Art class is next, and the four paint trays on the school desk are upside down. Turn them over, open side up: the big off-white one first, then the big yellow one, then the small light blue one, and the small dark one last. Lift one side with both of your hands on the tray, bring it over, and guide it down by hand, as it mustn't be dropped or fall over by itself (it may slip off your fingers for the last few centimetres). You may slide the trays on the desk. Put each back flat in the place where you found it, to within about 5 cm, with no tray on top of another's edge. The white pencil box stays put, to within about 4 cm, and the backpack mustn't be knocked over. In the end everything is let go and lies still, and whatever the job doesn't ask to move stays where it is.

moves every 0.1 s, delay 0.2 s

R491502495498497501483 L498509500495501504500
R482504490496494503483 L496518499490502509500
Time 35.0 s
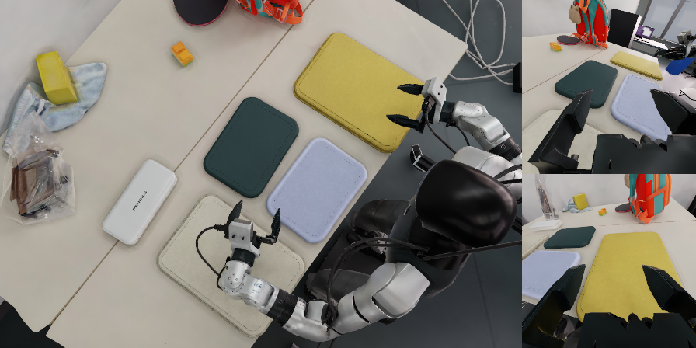C576 R575779362412533534541517590083e638760309 L498775302529523593594476477083e526763238

R472506483494490503473 L495527497487503513500
R468507479493488503482 L494529495488504516500
R475507482494490502490 L495521496491504513500
R475506479494490502482 L495518495494504512500
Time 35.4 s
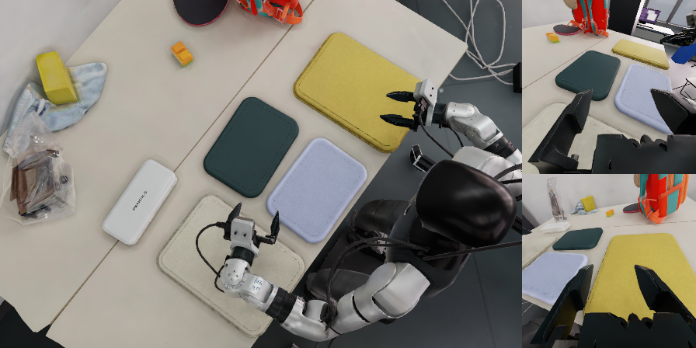C576 R570779360409530527534521591059e637762311 L497780301529532590595480477083e526762239

R472507477493488502483 L496517493496503511500
R470507475493487501490 L496517492498503511500e500497495
R470507473493487501481 L499514490501502509500e502498492
R471507470494487500482 L500511488504501506500
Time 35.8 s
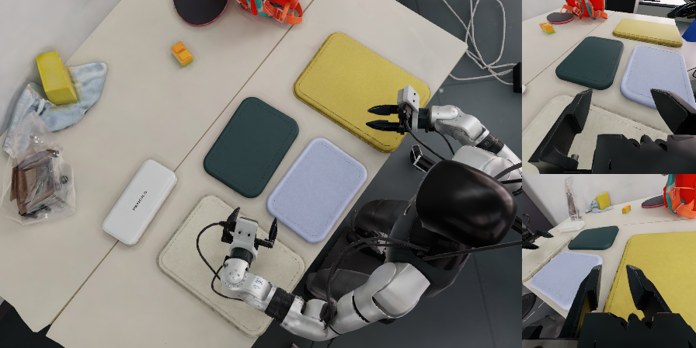C576 R559781352405528511520529594034e634765316 L496788299527545585596494473083e526762239

R470506469494486500490 L500509487506500505500
R471506467495485499482 L499505484508497504500
R472506465495485499483 L498501482511494503500
R472507464496485498494 L498498481512493502500
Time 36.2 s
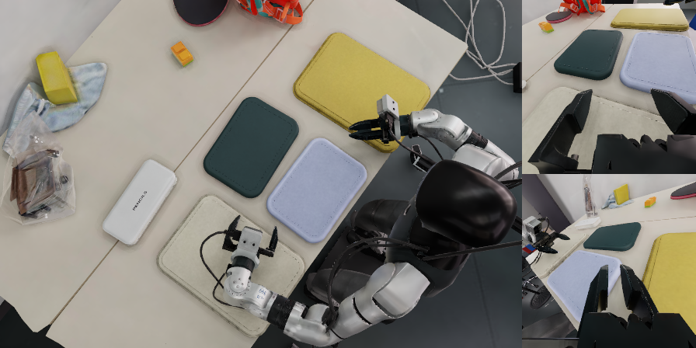C576 R549782343404527494504536593011e628769320 L496793294525545586596502472083e527763236

R473506463497485498500 L497495479513491501500
R475506462498484498500 L497494475512490500500
R477505461498484497500 L497493473512489499500
R478505460499484497500 L496494470511488498500
